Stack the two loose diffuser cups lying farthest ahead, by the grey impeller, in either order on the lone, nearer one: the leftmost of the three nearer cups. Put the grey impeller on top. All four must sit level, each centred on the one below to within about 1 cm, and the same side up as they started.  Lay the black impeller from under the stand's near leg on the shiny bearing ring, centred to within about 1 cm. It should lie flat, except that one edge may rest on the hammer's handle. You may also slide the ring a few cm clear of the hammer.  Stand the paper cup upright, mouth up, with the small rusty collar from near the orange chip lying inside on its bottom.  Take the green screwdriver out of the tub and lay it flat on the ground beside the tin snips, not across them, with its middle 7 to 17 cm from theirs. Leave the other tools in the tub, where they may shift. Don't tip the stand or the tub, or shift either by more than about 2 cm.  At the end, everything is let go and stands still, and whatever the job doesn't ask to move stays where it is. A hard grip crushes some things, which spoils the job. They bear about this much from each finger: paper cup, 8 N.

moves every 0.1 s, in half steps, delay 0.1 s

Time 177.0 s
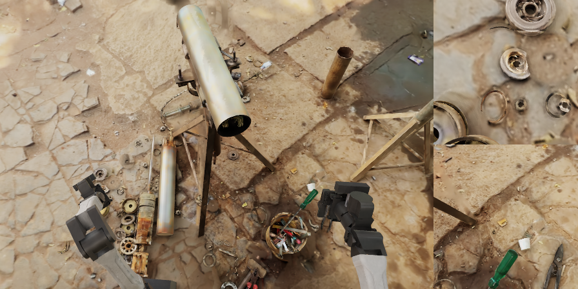C562 R597745320503568574600502494073 L373821338473589538578497563002

L484452439508486506498
L488458456507488505498
L491462481507494505498
L493464497507496505498
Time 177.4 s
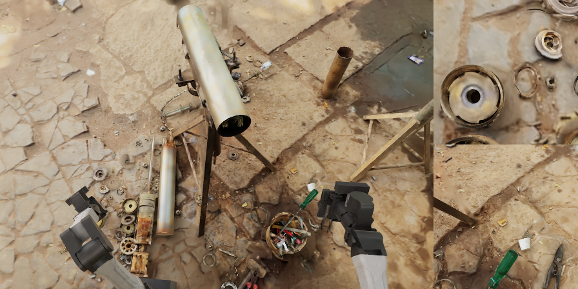C562 R597745320503568574600502494073 L372820329471588536573496568002

L492464503508498506498
L493464506508500506498
L493464506506500507498
L491464505506500507498
